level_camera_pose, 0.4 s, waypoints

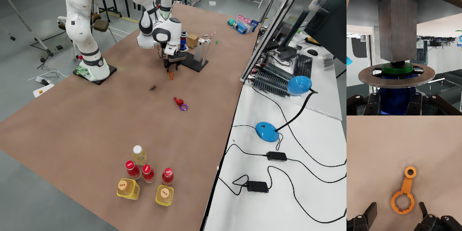R 35 730 930, 0 100 0, -92 0 -40, 72. L 110 626 1127, 100 0 4, -4 0 100, 40. Camera 767, 5 83 56, 100 -6 0
R509682483500600500408500460072 L528657532600500504496500600040

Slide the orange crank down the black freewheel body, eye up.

R508682483500600500409500459072 L528657532600500504496500600000
